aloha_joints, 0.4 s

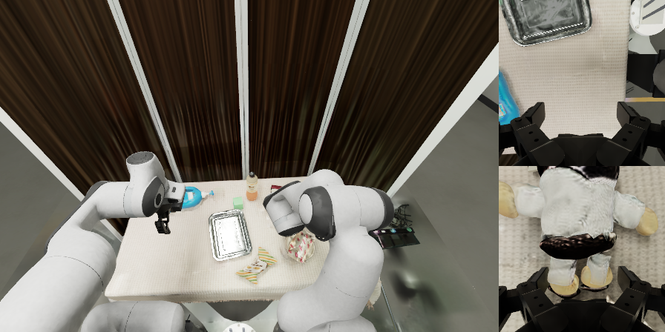R joints -19 21 28 -147 70 191 -114, 465 -269 26, 31 2 -95, 6 -100 0, 81. L joints 1 -40 -1 -153 -1 112 45, 330 247 300, -1 -1 -100, -100 -1 1, 85. Camera -116 -49 1058, 70 0 -72, 0 -100 0
[0.013, -0.696, -0.014, -2.675, -0.019, 1.963, 0.779, 1.00, -0.340, 0.371, 0.496, -2.558, 1.220, 3.340, -1.993, 0.95]

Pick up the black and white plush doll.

[0.013, -0.696, -0.014, -2.675, -0.019, 1.963, 0.779, 1.00, -0.303, 0.355, 0.465, -2.561, 1.228, 3.323, -1.986, 0.41]
